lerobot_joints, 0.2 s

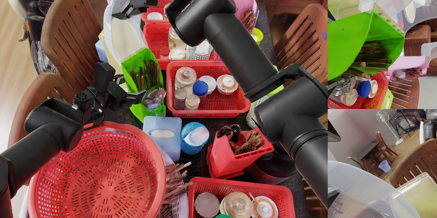R joints -68 -7 28 -51 -160 4 -57, 717 -2 450, 51 76 -42, -71 9 -69, 69. L joints -73 21 -112 -53 80 -13 -22, 615 -16 189, 43 -81 -41, -88 -47 0, 79. Camera 142 35 880, 46 -14 -88, -30 -95 0
{"right_j1.pos": -68.0, "right_j2.pos": -7.1, "right_j3.pos": 28.2, "right_j4.pos": -50.6, "right_j5.pos": -160.3, "right_j6.pos": 3.9, "right_j7.pos": -57.0, "right_grip.pos": 65, "left_j1.pos": -73.3, "left_j2.pos": 21.4, "left_j3.pos": -111.8, "left_j4.pos": -53.3, "left_j5.pos": 79.8, "left_j6.pos": -12.6, "left_j7.pos": -21.8, "left_grip.pos": 74}

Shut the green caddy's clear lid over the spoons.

{"right_j1.pos": -64.9, "right_j2.pos": -10.1, "right_j3.pos": 29.4, "right_j4.pos": -58.3, "right_j5.pos": -161.9, "right_j6.pos": 1.3, "right_j7.pos": -57.1, "right_grip.pos": 66, "left_j1.pos": -73.3, "left_j2.pos": 21.4, "left_j3.pos": -111.8, "left_j4.pos": -53.3, "left_j5.pos": 79.8, "left_j6.pos": -12.6, "left_j7.pos": -21.8, "left_grip.pos": 66}
